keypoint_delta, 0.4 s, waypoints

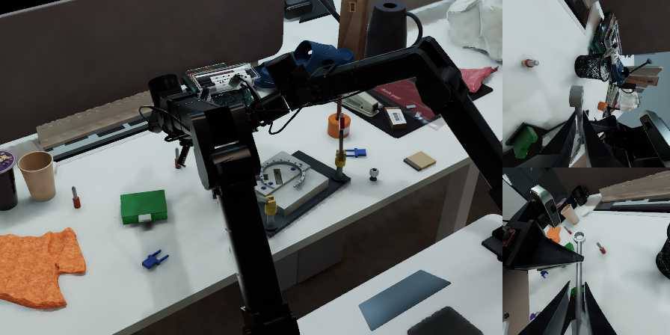R -59 797 1193, -88 45 -14, 12 50 86, 19. L -104 795 1196, 25 61 75, 34 -78 53, 8. Camera 918, 0 60 80, 100 0 0

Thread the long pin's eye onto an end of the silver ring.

R582455467553581504544553524 L506482489494524483492508493
